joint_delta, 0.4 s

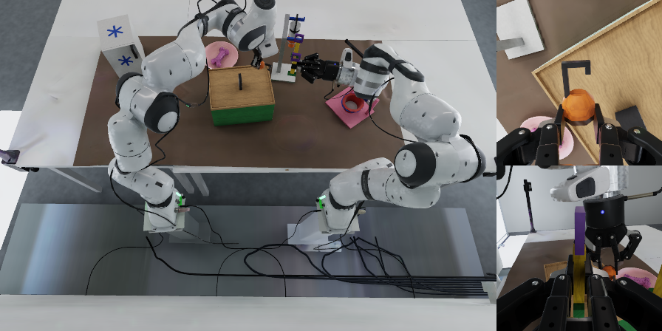R joints 23 -28 -21 -150 92 109 -125, 427 -163 359, 19 98 0, 98 -19 0, 13. L joints -29 17 -21 -86 14 109 64, 523 -28 257, 17 1 -99, -91 39 -15, 32. Camera -310 20 1193, 36 -1 -93, 1 -100 1

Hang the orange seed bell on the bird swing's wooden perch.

R500500500500500500500488 L489382506351562651276468
